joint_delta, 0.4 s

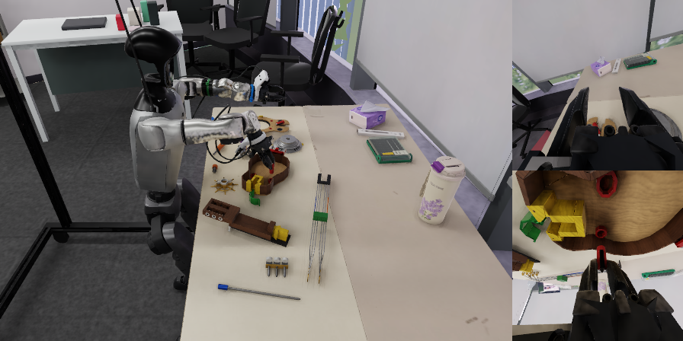R joints -103 -17 103 3 -15 31 75, 321 14 75, 45 -21 -87, 43 90 0, 13. L joints -10 70 -1 -8 -57 17 19, 373 334 178, 97 20 -14, 15 -95 -29, 44. Camera 257 -963 768, 1 81 -59, 100 -2 0

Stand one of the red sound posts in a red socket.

R526507490568523439481487 L500500500500500500500501
